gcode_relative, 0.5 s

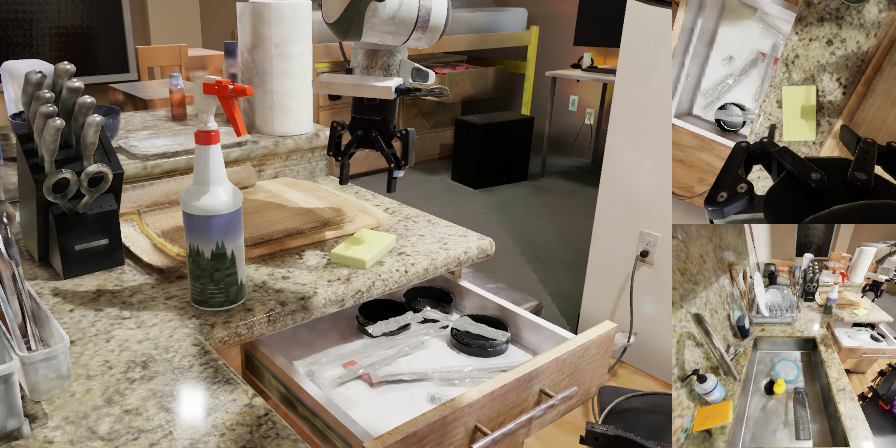R 558 -386 116, 3 17 -98, 97 -24 -1, 84. Camera 306 559 423, 29 -89 -35, -95 -31 0

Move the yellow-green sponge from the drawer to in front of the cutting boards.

G91 G1 X-0.6 Y-0.3 Z0.0 A0.0 B0.0 C0.0 S83.6
